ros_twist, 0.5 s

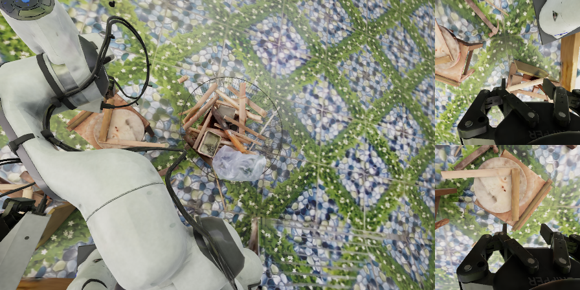R 600 184 453, 0 3 -100, 17 99 3, 64. L 234 302 503, 0 0 -100, -94 34 0, 71. Camera 338 -24 1112, 14 -26 -95, -4 -97 26

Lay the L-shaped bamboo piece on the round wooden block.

right_twist: {linear: {x: 0.000, y: 0.001, z: 0.000}, angular: {x: 0.00, y: 0.00, z: 0.00}}
right_gripper: {position: 0.065}
left_twist: {linear: {x: 0.000, y: 0.000, z: 0.000}, angular: {x: 0.00, y: 0.00, z: 0.00}}
left_gripper: {position: 0.070}
